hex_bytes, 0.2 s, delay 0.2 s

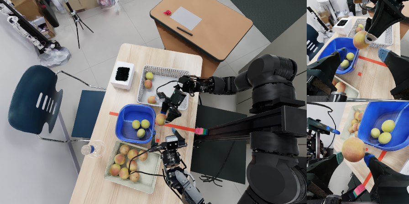R 50 661 119, -47 53 -70, -25 68 69, 48. L 48 640 66, -18 37 91, 98 12 15, 77. Camera 850, 0 95 30, 100 0 0

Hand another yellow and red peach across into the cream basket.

800800800800800800CFE81D7FE9288008008002E0
